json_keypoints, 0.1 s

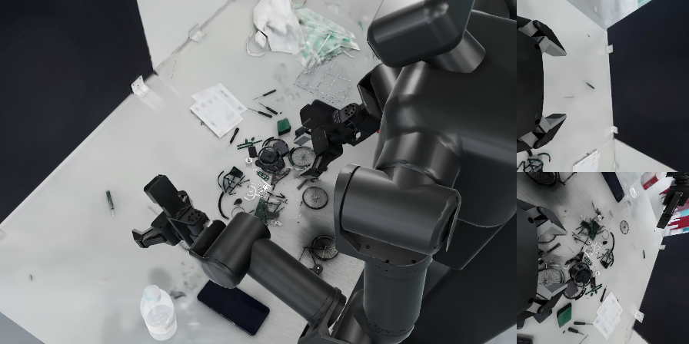R 251 -99 79, 56 33 -76, 54 -84 4, 92. L 470 223 136, 82 -14 -55, -17 -98 -1, 107. Camera 28 559 1071, 25 -49 -84, -89 -46 0
{"right": {"points": [183.4, -137.8, 170.1, 220.1, -51.8, 76.4, 281.0, -145.5, 81.0]}, "left": {"points": [371.4, 239.6, 202.2, 459.0, 160.6, 135.2, 481.0, 285.3, 136.7]}}

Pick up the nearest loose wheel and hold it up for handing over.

{"right": {"points": [170.6, -124.6, 170.1, 200.1, -39.5, 73.2, 264.3, -130.4, 76.9]}}
